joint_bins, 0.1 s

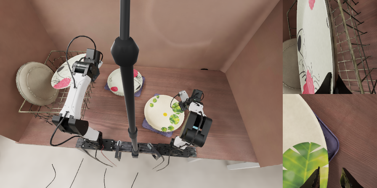R joints -20 84 44 -21 -17 -48, 333 -322 82, 54 9 -84, 46 -87 20, 21. L joints -7 84 102 -74 -36 28, 332 324 356, 49 55 -68, -15 -71 -69, 3. Camera -180 -30 964, 54 2 -84, 8 -100 2

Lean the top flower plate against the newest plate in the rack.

128 128 128 128 128 128 53 141 135 136 123 140 126 0
